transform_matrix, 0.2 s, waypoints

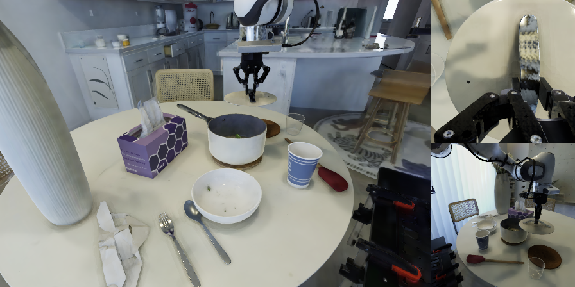R 659 -241 194, -3 1 -100, 82 57 -2, 22. Camera 300 504 435, 50 -71 -50, -82 -57 -2
matrix: -0.566 0.824 -0.029 0.659 0.824 0.567 0.014 -0.241 0.028 -0.016 -0.999 0.194; gripper: 0.022

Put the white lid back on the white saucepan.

matrix: -0.559 0.829 -0.005 0.642 0.829 0.559 0.000 -0.191 0.003 -0.004 -1.000 0.196; gripper: 0.000
